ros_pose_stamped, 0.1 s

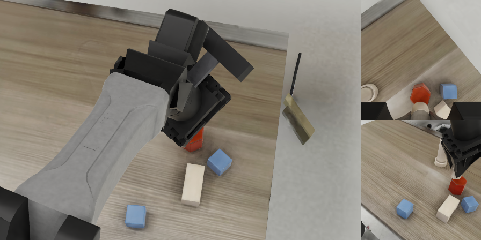R 286 -69 79, 32 -26 -91, -61 -79 1, 26. Camera -18 -127 827, 39 8 -92, 19 -98 0
pose: {position: {x: 0.2863, y: -0.0692, z: 0.0794}, orientation: {x: 0.926, y: -0.312, z: 0.199, w: 0.073}}
gripper: {position: 0.0258}

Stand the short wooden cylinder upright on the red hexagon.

pose: {position: {x: 0.2933, y: -0.0755, z: 0.0697}, orientation: {x: 0.930, y: -0.305, z: 0.194, w: 0.072}}
gripper: {position: 0.0195}
